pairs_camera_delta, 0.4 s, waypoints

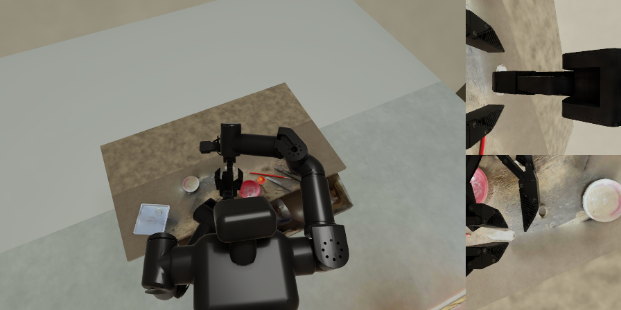R -14 59 1333, 0 49 87, 2 -87 49, 23. L -17 71 1335, 2 -58 82, 100 2 -1, 83. Camera 1254, -1 -49 -87

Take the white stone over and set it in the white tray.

R: position x=+0 y=+1 z=+2 rotation rx=-0.2 ry=+0.0 rz=+0.2 grip=-23 | L: position x=+1 y=-13 z=+3 rotation rx=+0.4 ry=+0.1 rz=-0.2 grip=+1
